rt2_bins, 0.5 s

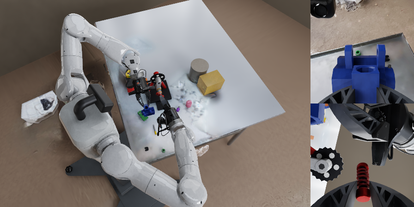R 372 -5 266, 22 97 -1, -27 7 96, 15. L 284 36 214, -20 -73 -65, -89 41 -18, 25. Camera -6 -449 1199, 30 41 -86, 81 -59 0

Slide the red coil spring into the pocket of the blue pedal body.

0 115 132 141 122 104 143 255 125 136 130 113 137 149 255
